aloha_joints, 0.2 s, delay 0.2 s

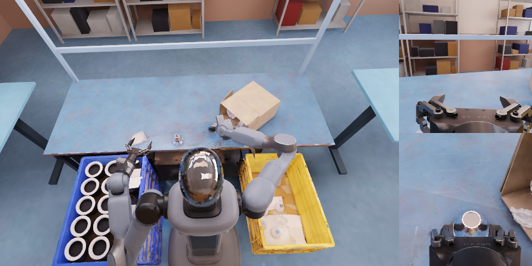R joints 16 52 -70 89 110 -22 39, 640 -107 15, 59 16 -80, 26 -97 0, 70. L joints 95 -63 -73 -135 -40 34 25, 421 330 250, 94 -26 -23, -27 -96 -1, 103. Camera -197 -2 1298, 53 0 -85, -3 -100 -2
[1.664, -1.104, -1.271, -2.356, -0.705, 0.590, 0.437, 1.00, 0.285, 0.910, -1.228, 1.545, 1.916, -0.390, 0.689, 0.68]

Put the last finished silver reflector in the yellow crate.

[1.664, -1.104, -1.271, -2.356, -0.705, 0.590, 0.437, 1.00, 0.292, 0.746, -1.237, 1.796, 1.906, -0.340, 0.775, 0.60]
